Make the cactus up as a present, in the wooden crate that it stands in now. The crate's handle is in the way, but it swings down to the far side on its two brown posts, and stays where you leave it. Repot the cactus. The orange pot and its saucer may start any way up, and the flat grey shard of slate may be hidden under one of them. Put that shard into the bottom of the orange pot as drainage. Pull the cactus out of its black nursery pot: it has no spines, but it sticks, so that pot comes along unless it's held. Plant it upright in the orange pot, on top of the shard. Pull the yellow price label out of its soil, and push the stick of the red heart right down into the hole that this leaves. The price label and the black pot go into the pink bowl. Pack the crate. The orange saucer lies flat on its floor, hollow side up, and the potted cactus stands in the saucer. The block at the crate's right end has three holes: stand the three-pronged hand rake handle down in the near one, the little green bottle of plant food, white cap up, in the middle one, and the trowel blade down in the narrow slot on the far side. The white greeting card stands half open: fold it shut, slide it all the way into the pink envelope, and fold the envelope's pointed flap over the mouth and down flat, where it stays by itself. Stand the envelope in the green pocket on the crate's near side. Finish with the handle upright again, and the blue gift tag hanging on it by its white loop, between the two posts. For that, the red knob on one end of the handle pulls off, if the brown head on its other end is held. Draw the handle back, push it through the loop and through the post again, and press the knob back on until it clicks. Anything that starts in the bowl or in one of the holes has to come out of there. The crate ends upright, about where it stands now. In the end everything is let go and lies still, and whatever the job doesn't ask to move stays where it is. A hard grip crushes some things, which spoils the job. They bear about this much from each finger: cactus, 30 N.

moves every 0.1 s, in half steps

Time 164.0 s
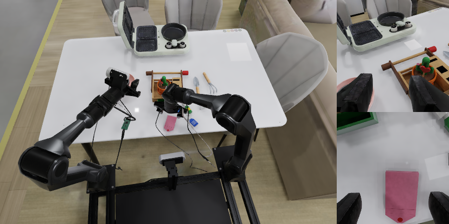C561 R499710362496599514597507476071 L457662388531539587592512462038

R519506491495506488500 L475516426480492501500
R520504495497502488500 L480524433478496501500
R520504495497500488500 L485526447480498503500
R520504497499498488500 L493530457482502503500
R520504497499498490500 L498532466486504503500
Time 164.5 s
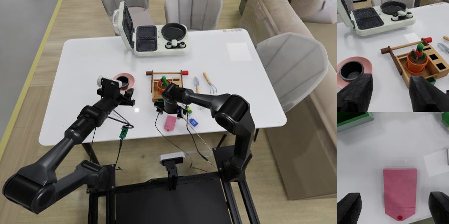C561 R500710361498599512596505473071 L452661373528546584594503466038

R516502499499498492500 L500532474488506505500
R512502501500500494500 L501530480490506507500
R510502501 L501528486490504507500
R504500502 L501528490490502507500
R502500500 L501530492490502505500
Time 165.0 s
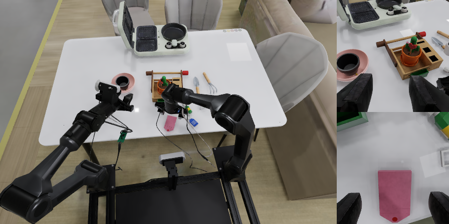C561 R501711361501599512596502473071 L452661367531549582593501464038

L501530492490502505500
L500530494492502507500
L500528500492502507500
L502528506494502508500
L499528510493502510500
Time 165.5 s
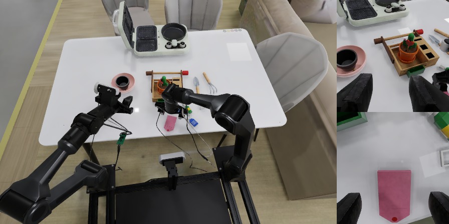C561 R501711361501599512596502473071 L452662364532550581593499464038

L499526512493500510500
L499526512493500510500
L499526512494500508500
L501522510496502508500
L501516508498502506500
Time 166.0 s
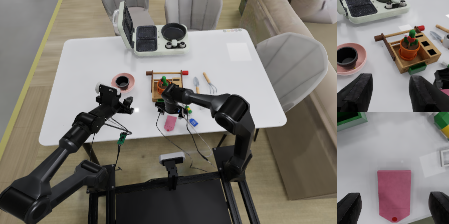C561 R501711361501599512596502473071 L452664365531552579593501463038

L500510506
L500502504
hold
hold
hold
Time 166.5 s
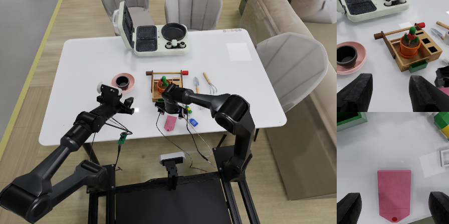C561 R501711361501599512596502473071 L453665365531553579593502462038

hold
hold
hold
hold
R500522502500500500492
R502538504500500500492
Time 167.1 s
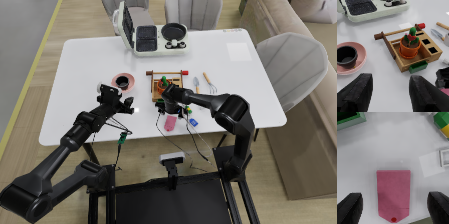C561 R502712361502599511596501473066 L453665365531553579593502462038

R502538504500500500495
R499536508
R497532508
R497530508
R499526508
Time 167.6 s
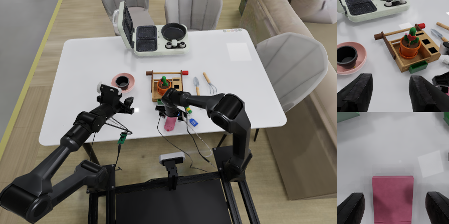C561 R502718361502599511597501474064 L453665365531553579593502462038

R499522508
R501520508
R501520508
R501520508
R501516508
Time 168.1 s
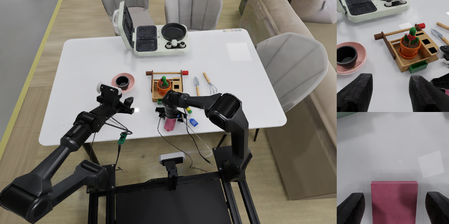C561 R502722361502599511597501475064 L453665365531553579593502462038

R501510508
R504506506
R504504506
R504502506
R502502506
R502502506
R502502506
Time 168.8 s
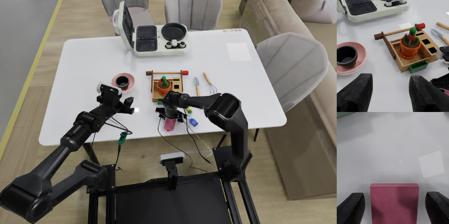C561 R502723361502599511597501474064 L453665365531553579593502462038

R502502504
R502502502
hold
hold
R500502500500500500476
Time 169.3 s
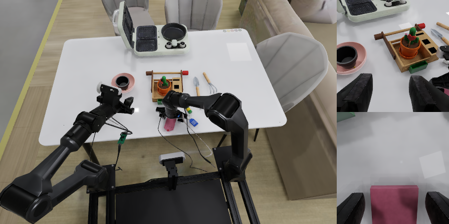C561 R502723362501599511596502474064 L453665365531553579593502462038

R500502500500500500476
R498502500500500500488
R498502498498500500492
R498502498498500500492
R498502500500500500492
R498484500 L508510503508506504500
R498468500 L518518505517512509500
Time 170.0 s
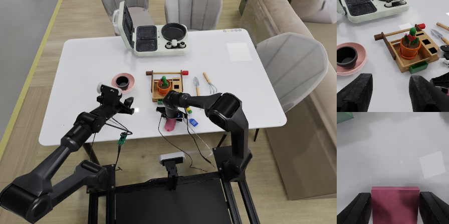C561 R502723362502599511596502473048 L453666366531551580592503462038

R492450505496502506490 L526524506523518513500
R485434511495504514490 L534524504527522516500
R479426523490508525490 L536522506529524514534
R472426532488512535490 L536520506529522514534
R466428536485514541490 L536518506531524514520
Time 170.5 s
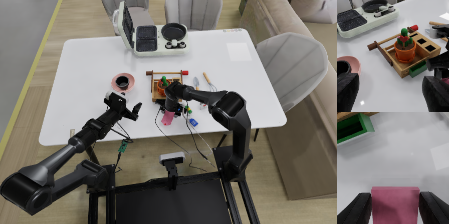C561 R498715367489599506594512467048 L459672367538541583585519451071

R462428538485514545490 L536518504531524516500
R458428537487514547490 L538516504531524514500
R456426537487514547490 L538516502533524514500
R454428535485514549490 L538516502531524512500
R452428535485514549490 L538514502531524512500
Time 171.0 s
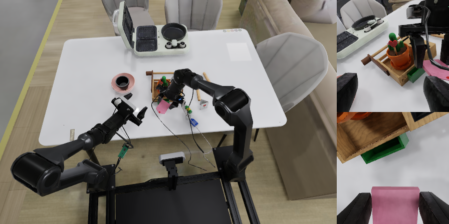C561 R492706375464593500584532455048 L465677368546531583576535445072

R452430533485512547490 L538510506529522510500
R454432527487510543490 L536506508525520510500
R459436521489508539490 L529500510522516505500
R465440514492506532490 L525496514516510503500
R471444508494504528490 L521492515512506499500
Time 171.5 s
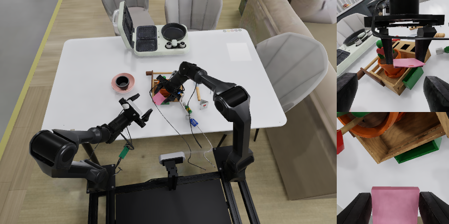C561 R486700382444583497570545444048 L472683370555525580564549441072

R474448504496502524490 L519488517510504499500
R476450502497500522490 L517482517510502497500
R476450502497500520490 L517480517508502495500
R476448500497500520490 L517480515508502495500
R476448500497500520490 L517478515508500495500
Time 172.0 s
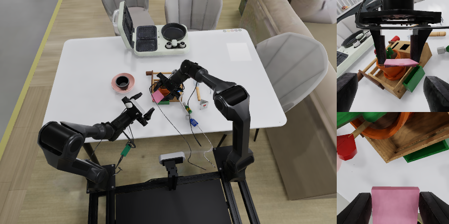C561 R484698384439579497566548442048 L474684372555524580563550441072

R478448499499500520490 L515478513508500495500
R480452497499500518490 L511476509508500495500
R482454495499498516490 L508474504506500494500
R482454493499498514490 L508472503506502494500
R482456493499498512490 L508472503506502494500
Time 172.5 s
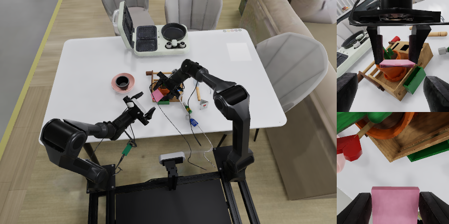C561 R484697385437578496564549441048 L475685374555524580563551441072

R482456493499498512490 L506474502506500494500
R484460493499500512490 L506478500504500494500
R490470495501500508490 L504482498504502496500
R494478498 L502486500
R496490498 L500492502
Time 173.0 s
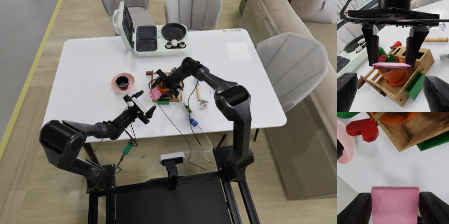C561 R482693384433575496562552441048 L476682374556521580563551442072

R498496498
hold
hold
hold
hold
